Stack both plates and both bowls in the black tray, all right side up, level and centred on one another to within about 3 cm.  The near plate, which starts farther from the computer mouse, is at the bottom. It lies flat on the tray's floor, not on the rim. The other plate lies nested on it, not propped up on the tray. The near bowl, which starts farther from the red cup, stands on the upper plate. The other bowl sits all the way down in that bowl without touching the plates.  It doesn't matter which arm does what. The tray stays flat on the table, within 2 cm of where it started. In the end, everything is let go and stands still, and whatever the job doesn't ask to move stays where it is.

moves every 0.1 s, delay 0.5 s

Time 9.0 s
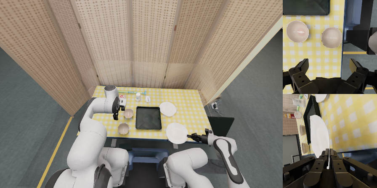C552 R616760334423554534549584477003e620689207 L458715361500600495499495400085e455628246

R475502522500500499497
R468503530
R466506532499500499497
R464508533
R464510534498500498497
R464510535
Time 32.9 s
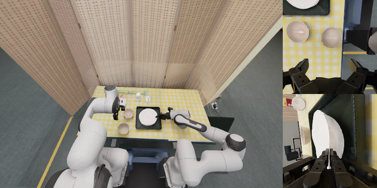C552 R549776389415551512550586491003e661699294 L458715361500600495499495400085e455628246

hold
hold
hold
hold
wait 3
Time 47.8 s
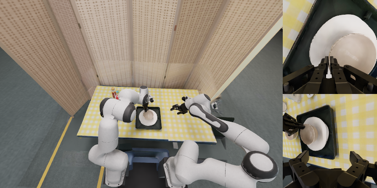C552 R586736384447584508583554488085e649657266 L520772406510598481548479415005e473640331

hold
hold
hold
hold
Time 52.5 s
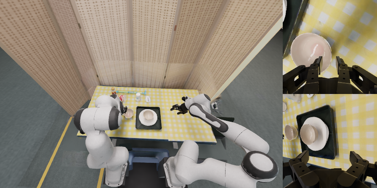C552 R586736384447584508583554488085e649657266 L459769394514599508413516453029e455625309

L500502498
hold
hold
hold
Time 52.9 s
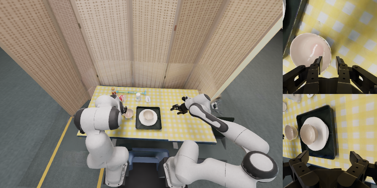C552 R586736384447584508583554488085e649657266 L459769394514599508413517454029e455625309

hold
hold
hold
L500507501
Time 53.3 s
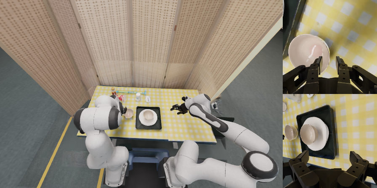C552 R586736384447584508583554488085e649657266 L459770393515599508412517455029e455626310

L500514500
L501518501
L502520501
L502516501
L502511502
L501505503500500500495
L500501504500500500495
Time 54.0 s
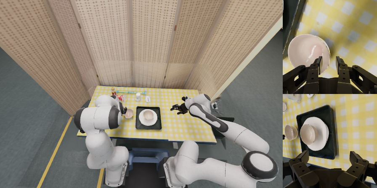C552 R586736384447584508583554488085e649657266 L459773393515599508413517454029e455626312

L500499505500500500493
L500499505
L500498505500500499494
L500499504
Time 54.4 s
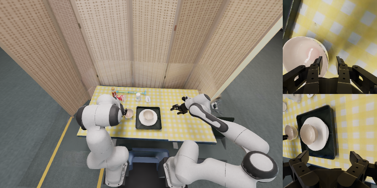C552 R586736384447584508583554488085e649657266 L459776393515599508413517454026e454628315

L500499503500500499480
L501500501499500500483
L502500500499500500486
L502500499499500500495
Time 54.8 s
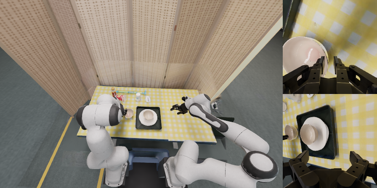C552 R586736384447584508583554488085e649657266 L459776393515599508413517454018e454628315

L502501498
L502500498
L502496498
L502491498
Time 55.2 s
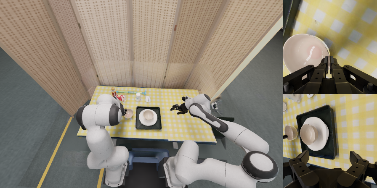C552 R586736384447584508583554488085e649657266 L459776394515599509413517454004e454628315

L501477499
L500463499
L499444499
L497431498
L496429496
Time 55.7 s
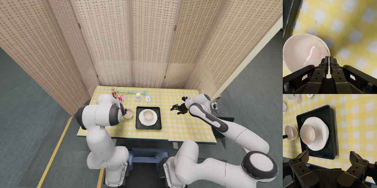C552 R586736384447584508583554488085e649657266 L459775394515599508413517455004e454627314

L496433494
L496453492
L497472492
L496487492
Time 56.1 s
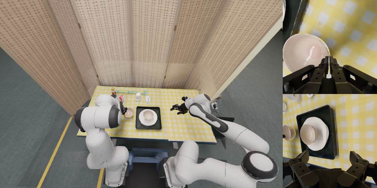C552 R586736384447584508583554488085e649657266 L460764395516598507412517456004e455625306

L496496492
L496498492
L496498493
L497497494
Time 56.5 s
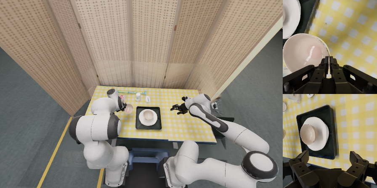C552 R586736384447584508583554488085e649657266 L460750396516598508412518456004e457622296

L498496495
L500496496
L501497497
L502498499
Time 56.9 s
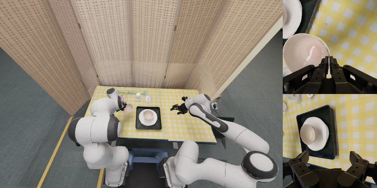C552 R586736384447584508583554488085e649657266 L459750395515599507412517455004e457621294

hold
hold
hold
hold
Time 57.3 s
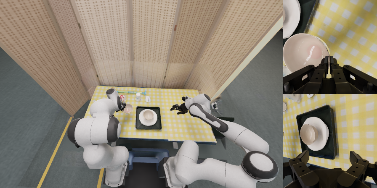C552 R586736384447584508583554488085e649657266 L459750394515599508413517454004e457621293

hold
hold
hold
hold
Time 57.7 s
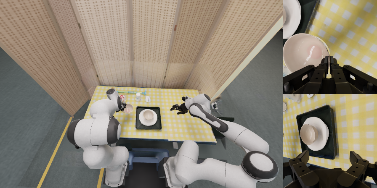C552 R586736384447584508583554488085e649657266 L459749393515599508413517454004e457621292

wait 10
L511499500
L522500499
L536500497
L545500495
L549500494
L549499494
L548499495
L547499495
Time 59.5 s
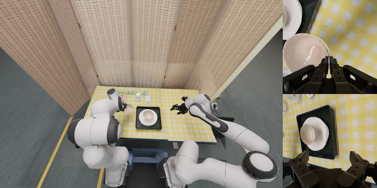C552 R586736384447584508583554488085e649657266 L465749393515599507412516455004e458621292

L534499497
L535499498
L537499498
L543499498
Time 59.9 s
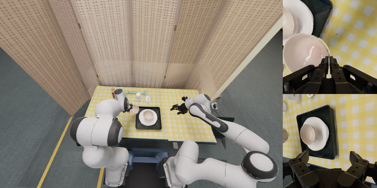C552 R586736384447584508583554488085e649657266 L480749391515599506412516455004e460621292

L535500499
L537502499
L538503500
L544503500501499500496
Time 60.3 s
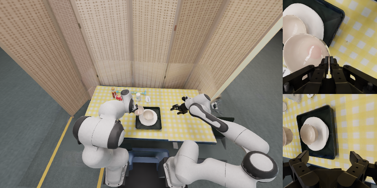C552 R586736384447584508583554488085e649657266 L492749390515599506412516455004e462621292

L535503501
L532515502
L526525502
L520526502
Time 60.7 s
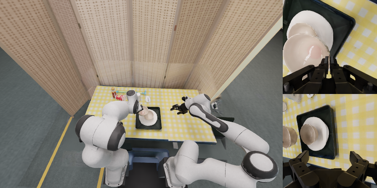C552 R586736384447584508583554488085e649657266 L503749388514599506412515455004e464621293

L515530503
L509528504
L506526505
L505519504
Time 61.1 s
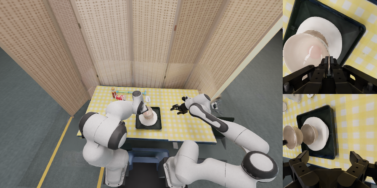C552 R586736384447584508583554488085e649657266 L511751387514599506412515455004e465622296

L504515504
L503512504
L503508504
L502508504
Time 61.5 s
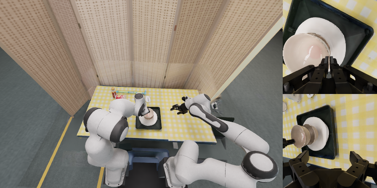C552 R586736384447584508583554488085e649657266 L514759387514599505412514455004e466624303

L502509504
L501508503
L501509503
L501510503
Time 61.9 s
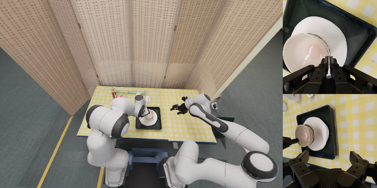C552 R586736384447584508583554488085e649657266 L515763387514599505412515455004e466625307

L501510503
L501507503
L501505503
L501504502
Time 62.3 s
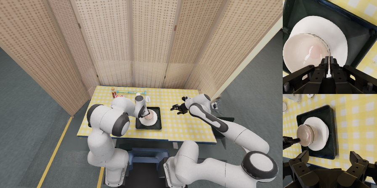C552 R586736384447584508583554488085e649657266 L515766387514599505412515455004e467626309

L501503502
L500503502
L500503502
L500503502
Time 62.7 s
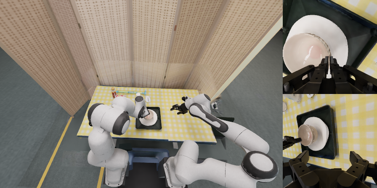C552 R586736384447584508583554488085e649657266 L515767387514599505412515455004e467627311

L499502501
L499502500
L498501499
L498501499
L498501498
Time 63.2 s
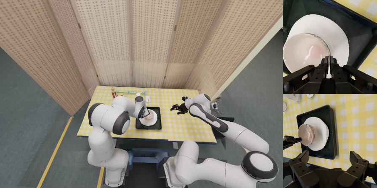C552 R586736384447584508583554488085e649657266 L515768388514599507412516455004e467627312

L498501498
L498501498500500501520
L498501498500500501520
L499500498500500500518
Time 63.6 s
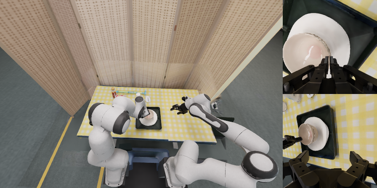C552 R586736384447584508583554488085e649657266 L515768388515599507412516455004e467627312

L501498500500500500509
L503497500
L503496501
L503496501
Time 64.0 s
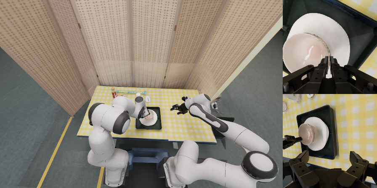C552 R586736384447584508583554488085e649657266 L514769388514599507413516454019e467627312

L502496501
L502496501
L502496501
L501497501
L499486499
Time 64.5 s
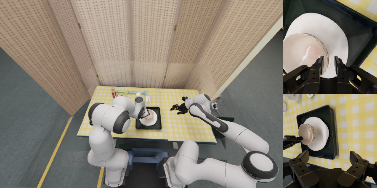C552 R586736384447584508583554488085e649657266 L514769388514599507412515454024e467627312

L497476498
L489459495499500500510
L481447491498500500510
L463446488499501500521
L449450485499502501513
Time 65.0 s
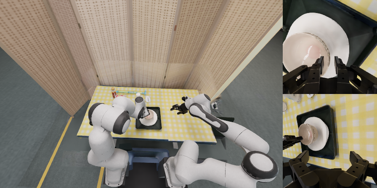C552 R586736384447584508583554488085e649657266 L515767389514599508413516454024e467626309

L442462482499503501526
L440471481499503501517
L448479481498502501514
L452482482498502500522
